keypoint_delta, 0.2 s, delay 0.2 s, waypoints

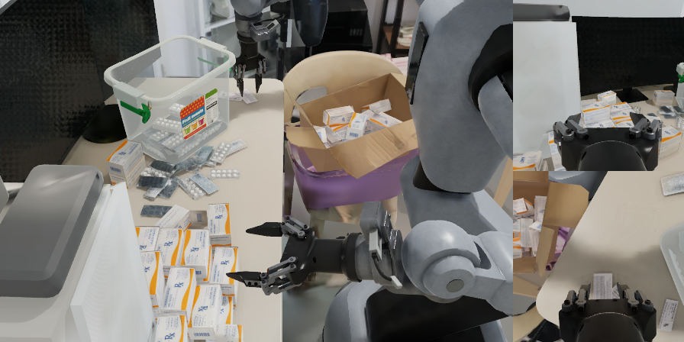R -24 815 1315, -1 100 0, -88 -1 -48, 50. L -29 609 516, -91 29 30, 31 -1 95, 90. Camera 847, 0 65 76, 100 0 0

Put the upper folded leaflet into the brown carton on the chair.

R501517501496499498504499503
